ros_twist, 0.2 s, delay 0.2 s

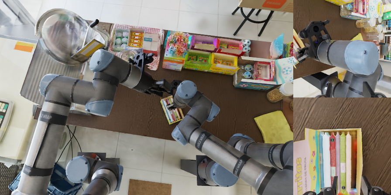R 336 -140 104, 0 0 -100, 36 -93 0, 39. L 311 -52 431, -9 -70 -71, -8 -70 70, 51. Camera 66 6 1203, 28 2 -96, 3 -100 -1

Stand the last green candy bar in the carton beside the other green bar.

right_twist: {linear: {x: -0.016, y: 0.002, z: 0.024}, angular: {x: 0.00, y: 0.00, z: 0.00}}
right_gripper: {position: 0.070}
left_twist: {linear: {x: 0.000, y: 0.000, z: 0.000}, angular: {x: 0.00, y: 0.00, z: 0.00}}
left_gripper: {position: 0.051}
